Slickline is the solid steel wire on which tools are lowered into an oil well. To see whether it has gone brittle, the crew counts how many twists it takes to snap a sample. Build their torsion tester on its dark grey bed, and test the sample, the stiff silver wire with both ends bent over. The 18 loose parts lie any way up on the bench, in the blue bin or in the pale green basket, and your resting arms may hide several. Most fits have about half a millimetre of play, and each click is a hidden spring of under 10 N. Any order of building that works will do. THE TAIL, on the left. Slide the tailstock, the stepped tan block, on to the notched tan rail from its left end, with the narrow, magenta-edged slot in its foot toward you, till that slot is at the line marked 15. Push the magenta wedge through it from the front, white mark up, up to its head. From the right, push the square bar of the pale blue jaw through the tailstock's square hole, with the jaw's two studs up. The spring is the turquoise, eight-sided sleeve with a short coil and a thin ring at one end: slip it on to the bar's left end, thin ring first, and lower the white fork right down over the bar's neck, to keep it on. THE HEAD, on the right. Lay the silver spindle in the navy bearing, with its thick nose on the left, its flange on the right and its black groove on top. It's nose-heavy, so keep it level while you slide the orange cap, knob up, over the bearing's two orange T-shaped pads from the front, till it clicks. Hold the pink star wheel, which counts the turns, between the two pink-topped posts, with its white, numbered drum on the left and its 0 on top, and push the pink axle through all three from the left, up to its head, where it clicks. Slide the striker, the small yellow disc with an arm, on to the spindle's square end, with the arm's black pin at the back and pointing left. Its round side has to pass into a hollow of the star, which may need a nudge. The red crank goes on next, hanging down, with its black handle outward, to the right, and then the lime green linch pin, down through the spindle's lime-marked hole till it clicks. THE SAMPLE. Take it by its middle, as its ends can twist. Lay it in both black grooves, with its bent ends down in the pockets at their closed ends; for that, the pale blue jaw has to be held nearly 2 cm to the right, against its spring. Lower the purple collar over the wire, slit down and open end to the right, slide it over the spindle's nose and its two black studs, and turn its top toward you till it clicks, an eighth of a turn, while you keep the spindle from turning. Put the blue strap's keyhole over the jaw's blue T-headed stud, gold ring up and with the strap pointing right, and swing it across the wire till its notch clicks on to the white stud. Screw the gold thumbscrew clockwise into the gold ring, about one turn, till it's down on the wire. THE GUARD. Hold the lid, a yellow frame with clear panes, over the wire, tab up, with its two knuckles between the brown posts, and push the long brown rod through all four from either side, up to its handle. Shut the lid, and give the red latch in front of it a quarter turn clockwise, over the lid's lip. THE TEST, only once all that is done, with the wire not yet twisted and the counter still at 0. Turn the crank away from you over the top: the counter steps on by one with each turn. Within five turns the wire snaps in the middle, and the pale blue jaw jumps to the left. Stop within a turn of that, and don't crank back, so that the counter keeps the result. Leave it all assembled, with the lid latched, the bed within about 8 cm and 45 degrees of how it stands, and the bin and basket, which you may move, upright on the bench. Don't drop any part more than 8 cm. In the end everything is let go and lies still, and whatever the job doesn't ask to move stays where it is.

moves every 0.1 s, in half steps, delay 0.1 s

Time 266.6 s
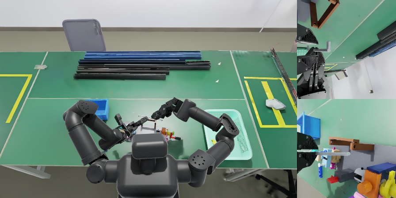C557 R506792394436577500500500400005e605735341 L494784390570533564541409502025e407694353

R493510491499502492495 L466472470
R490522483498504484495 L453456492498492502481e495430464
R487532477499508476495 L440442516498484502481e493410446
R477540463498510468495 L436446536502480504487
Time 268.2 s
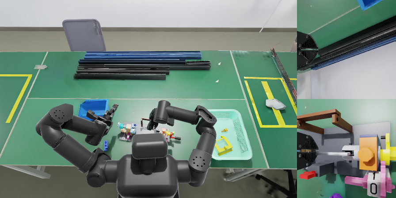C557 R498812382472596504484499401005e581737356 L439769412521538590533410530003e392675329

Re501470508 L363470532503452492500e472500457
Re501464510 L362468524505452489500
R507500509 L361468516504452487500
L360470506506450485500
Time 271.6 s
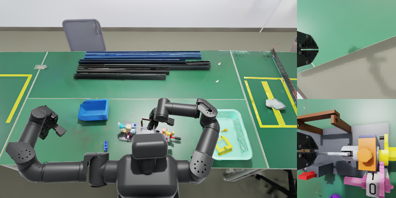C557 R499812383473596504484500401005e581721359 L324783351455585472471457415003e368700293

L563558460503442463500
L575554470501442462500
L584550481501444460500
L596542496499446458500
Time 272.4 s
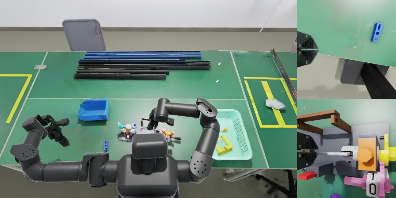C557 R499812382473596504484499401005e581720359 L363801347539587469520460411003e367709295

Re498488502 L621494549494456450500
Re498488502 L619480559496460450500
L617470566495464448500
L608458571496468450500
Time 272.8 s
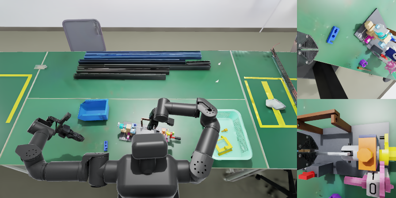C557 R498812382473596504484499401005e581719360 L388798358575564485529447421003e367716297

L605450577498470450500
L595438581500472452500
L591432581498474452500
L586436586500476450500
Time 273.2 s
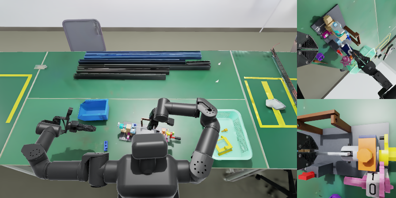C557 R499812382473596504484499401006e581719360 L409787374595532503525435428003e368725300

L584442590501478447500
L555524566501484464500
L529598539501490480500
L514634514497496490500
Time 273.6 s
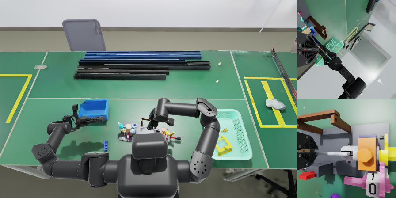C557 R499812382473596504484499401006e581719360 L422784389599503516514430430003e372739306

L506632503
L499608504
L501590506
L503568506
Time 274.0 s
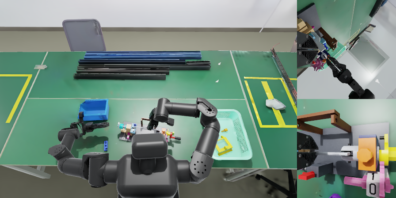C557 R499812383473596504484499401006e581719360 L424809390599500517512429431003e383757314

L509554505
L513536506
L519524508
L513510504
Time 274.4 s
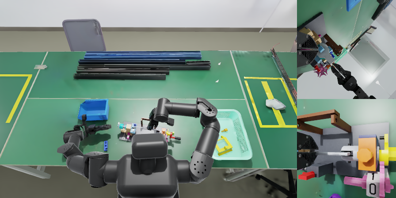C557 R499812382473596504484499401006e581719360 L426819391598500517512428431003e391763320

L504502501
hold
hold
hold
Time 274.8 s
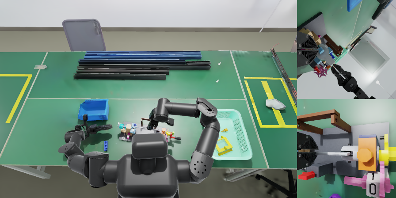C557 R499812382473596504484499401006e581719360 L427819391598500517512429431003e392764320

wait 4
L508502501
L514502502
L514500500
L514498502
L517500504
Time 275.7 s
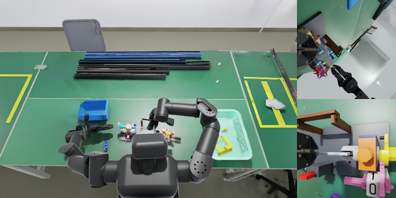C557 R499812382473596504484499401006e581719360 L430820392598500517512429431003e392764320

L514500502
L514500502
L519498504
L514498502
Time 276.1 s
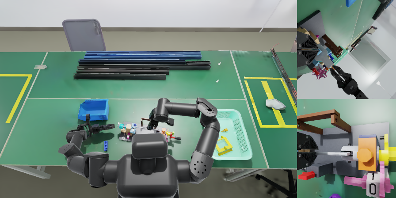C557 R499812382473596504484499401006e581719360 L433820393598500517513429431003e392764319

L514498502500500498500
L517500504
L514500502
L512500498
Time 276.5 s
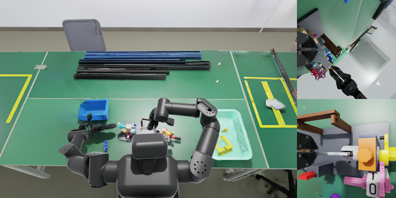C557 R499812382473596504484499401006e581719360 L435820393598500517512428431003e392765318

L510500499
L508500499
L506500499
L506498499500500498500
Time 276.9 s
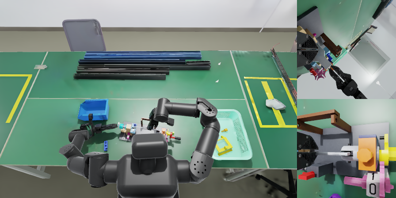C557 R499812382473596504484499401006e581719360 L437820393598500517512428431003e392765318

L506496497
L508498497
L512500496e499496504
L516500498502502498500
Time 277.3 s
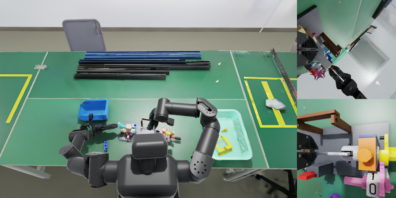C557 R499812382473596504484499401006e581719360 L438819393598499519512428431003e391765317

L518500496
L520500497
L522500495
L522500495
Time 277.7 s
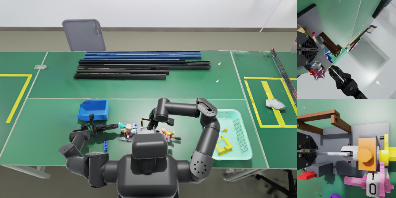C557 R499812382473596504484499401006e581719360 L439820393598499518512429431003e391764317

L524498495
L522498495
L522500495
L518500496
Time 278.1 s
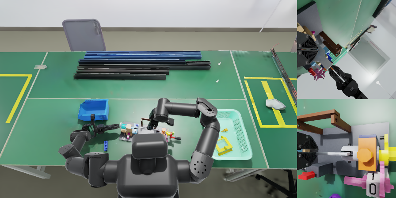C557 R499812382473596504484499401006e581719360 L442820392598499517512429431003e390764316

L514500496
L512500498
L510500499
L510500499
L510500499
L510500499
L510500499
R500502500 L510498499
R498504500500502500495 L510498499
R498506500 L510500499
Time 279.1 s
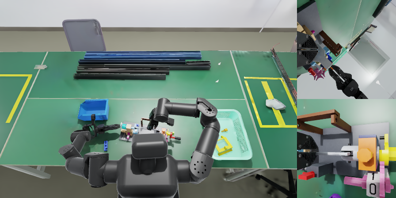C557 R498812383473596504484500401006e580719360 L442820392598499517512429431003e390764316

R500508498 L510500499
R500510498 L510500499
R500510498 L510498499
R501512496 L510498499
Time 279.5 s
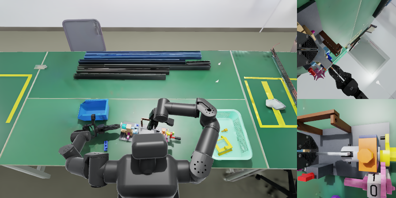C557 R498813383473596504483500401006e580720360 L442820392598499517512429431003e390764316

R502512498 L510500499
R502512498 L510500499
R500510498 L510500499
R500510498 L510498499
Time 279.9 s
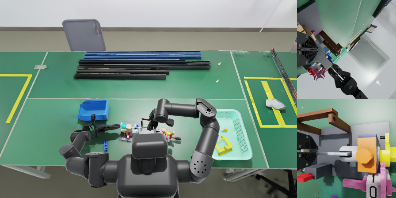C557 R498815383473596504483500401006e580720360 L442820392598499517512429431003e390764316

R500510498 L510498499
R502512498 L510500499
R502512498 L510500499
R502512498 L510498499
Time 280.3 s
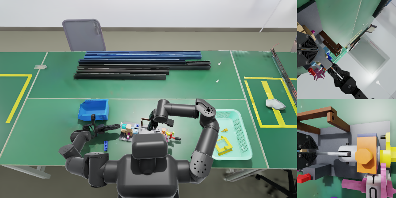C557 R498816383473596504483500401006e580721360 L442820392598499517512429431003e390764316

R502512498 L510498499
R502512498 L510500499
R502512498 L510500499
R500510498 L510500499
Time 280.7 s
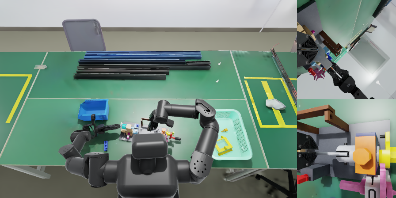C557 R498818383473596504483500401006e580722360 L442820392598499517512429431003e390764316

R500510498 L510498499
R502512498 L510498499
R502512498 L510500499
R502512498 L510500499
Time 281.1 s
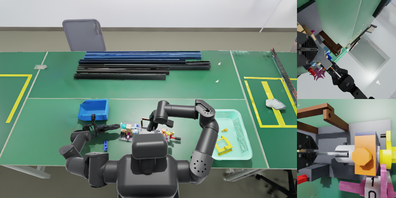C557 R498819383473596504483500401006e580723360 L442820392598499517512429431003e390764316

R502512498 L510500499
R502510498 L510500499
R502506500 L510500499
L510500499
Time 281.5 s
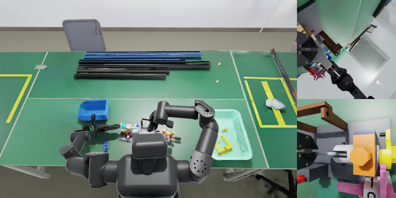C557 R498821383473596504483500401006e580724359 L442820392598499517512429431003e390764316

L510500499
L510500499
L510500499
L510500499
L510500499
L510500499
R502500500500500500520 L510500499
R502500500500500500520 L510500499
R500500498500500500517 L510500499
R499500496500500500507 L510500499
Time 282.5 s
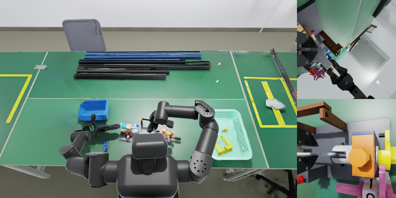C557 R499821383473596504483500401020e580724359 L442820392598499517512429431003e390764316

L510500499
L510500499
L510500499
L510500499
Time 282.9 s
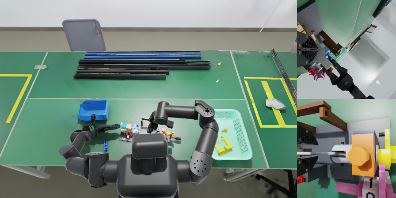C557 R499821383473596504483500401024e580724359 L442820392598499517512429431003e390764316

R504484499 L506500499
R508468499 L500500500
R510450503 L496500501
R511444505 L496500501
R507460507
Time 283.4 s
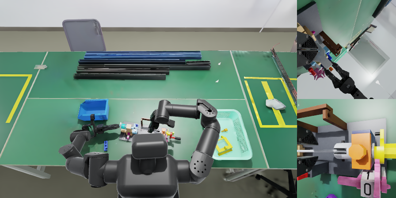C557 R500815381473596503483499401024e582721359 L441820392598499517511429431003e391764317

R501482506 L492500503
R500494502 L480500505
L474500503
L478500501
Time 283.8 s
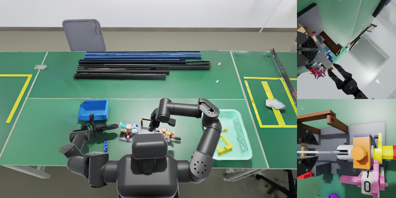C557 R501812382473596504483499401024e583719359 L438820392599498517511429431003e392765318

L482500498
L486500498
L488500498
L488500500
